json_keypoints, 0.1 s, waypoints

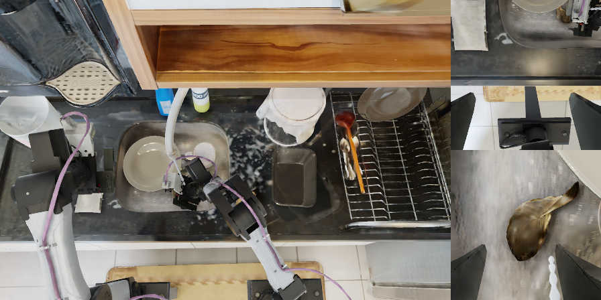R 330 103 42, -3 71 -71, 99 -8 -12, 64. L 276 268 488, 48 -2 -88, -1 -100 2, 87. Camera 35 -47 1291, 36 -1 -93, -2 -100 0
{"right": {"points": [332.8, 18.6, 126.7, 288.2, 106.9, 46.9, 370.9, 99.8, 36.6]}, "left": {"points": [219.2, 270.2, 593.5, 275.5, 214.0, 488.9, 276.9, 321.0, 487.0]}}

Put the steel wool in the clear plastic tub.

{"right": {"points": [333.4, 32.0, 114.3, 292.9, 120.4, 32.9, 374.0, 110.5, 23.3]}, "left": {"points": [219.2, 270.1, 593.7, 275.6, 214.0, 489.1, 277.1, 321.0, 487.2]}}
